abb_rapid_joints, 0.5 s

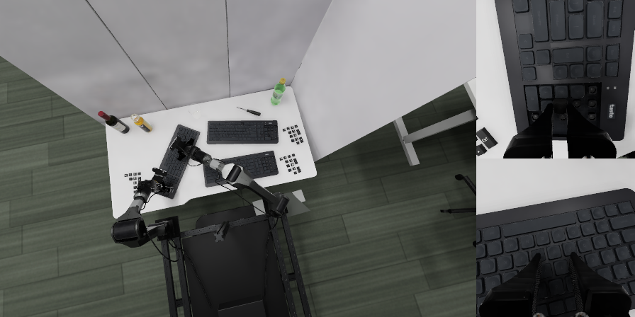R joints 49 150 -121 -5 32 5, 427 166 25, 42 45 -79, 74 -67 1, 30. L joints -3 86 -31 3 31 29, 226 304 39, 9 3 -100, -52 -85 -8, 14. Camera 49 -102 1230, 20 -4 -98, -19 -98 0
T_ROB_R: MoveAbsJ [49.0,149.8,-121.5,-4.5,32.1,4.5], vmax, fine, tool0;
T_ROB_R: g_MoveTo 30.4;
T_ROB_L: MoveAbsJ [-3.2,86.5,-30.9,2.8,31.1,28.8], vmax, fine, tool0;
T_ROB_L: g_MoveTo 14.1;

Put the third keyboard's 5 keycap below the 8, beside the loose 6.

T_ROB_R: MoveAbsJ [49.3,150.8,-121.3,-3.7,32.2,3.8], vmax, fine, tool0;
T_ROB_R: g_MoveTo 31.3;
T_ROB_L: MoveAbsJ [-3.0,85.6,-31.0,2.6,32.2,28.1], vmax, fine, tool0;
T_ROB_L: g_MoveTo 9.2;
